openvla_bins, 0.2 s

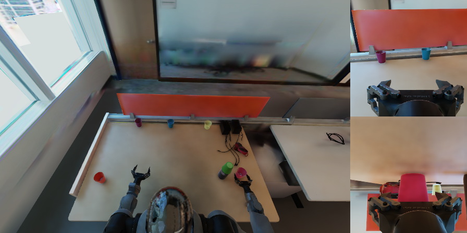R 573 503 1269, 0 -54 84, -100 -2 -2, 100. L -253 395 1158, 13 -52 84, 99 14 -7, 102. Camera 1307, 3 -67 -74

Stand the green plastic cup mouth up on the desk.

128 129 127 128 128 128 255 128 128 128 128 128 128 255
